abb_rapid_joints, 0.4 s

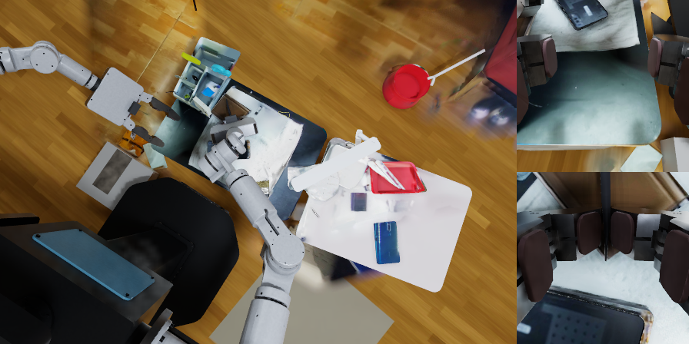R joints 149 -102 -10 49 58 -49 -154, 572 57 19, 26 27 -93, 70 -71 -1, 17. L joints -104 -38 143 -100 -95 44 77, 403 219 114, 4 -75 -66, -100 -3 -3, 101. Camera 346 -206 1420, 8 5 -100, 54 -84 0
T_ROB_R: MoveAbsJ [148.9,-102.0,-9.6,48.7,57.7,-48.7,-153.8], vmax, fine, tool0;
T_ROB_R: g_MoveTo 16.7;
T_ROB_L: MoveAbsJ [-103.5,-38.3,142.8,-99.9,-95.0,43.5,76.8], vmax, fine, tool0;
T_ROB_L: g_MoveTo 100.5;

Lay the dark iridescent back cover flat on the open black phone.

T_ROB_R: MoveAbsJ [149.3,-101.7,-9.5,49.6,57.7,-49.0,-153.5], vmax, fine, tool0;
T_ROB_R: g_MoveTo 26.1;
T_ROB_L: g_MoveTo 99.2;
